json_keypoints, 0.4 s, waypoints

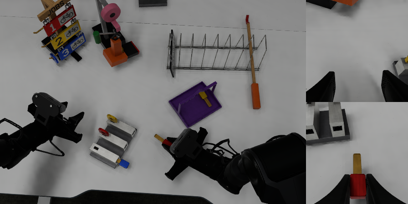R 273 -79 45, 46 68 -56, 83 -56 0, 17. L 330 192 103, 70 -39 -60, -48 -87 0, 51. Camera 4 -54 954, 40 3 -92, 7 -100 0
{"right": {"points": [217.4, -161.3, 112.7, 257.4, -68.6, 45.2, 288.4, -89.5, 45.2]}, "left": {"points": [245.9, 238.9, 174.6, 313.0, 161.1, 103.1, 347.3, 223.0, 103.1]}}

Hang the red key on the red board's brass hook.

{"right": {"points": [190.3, -125.5, 105.2, 223.0, -29.4, 40.4, 241.2, -37.7, 40.4]}, "left": {"points": [188.9, 192.8, 174.5, 262.2, 118.1, 105.5, 293.2, 183.5, 105.7]}}
